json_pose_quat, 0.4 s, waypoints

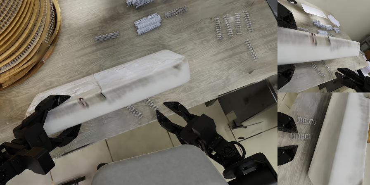R 326 -35 35, 61 64 -47, 72 -69 0, 28. L 302 209 149, 65 -54 -53, -74 -29 -61, 72. Camera 143 4 869, 27 4 -96, 1 -100 -4
{"right": {"position": [0.326, -0.035, 0.035], "rotation": [0.202, -0.789, -0.335, -0.474], "gripper": 0.028}, "left": {"position": [0.302, 0.209, 0.149], "rotation": [0.029, -0.640, 0.596, -0.484], "gripper": 0.072}}

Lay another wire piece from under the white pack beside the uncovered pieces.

{"right": {"position": [0.339, -0.010, 0.008], "rotation": [0.207, -0.785, -0.344, -0.473]}, "left": {"rotation": [0.028, -0.640, 0.596, -0.484], "gripper": 0.045}}
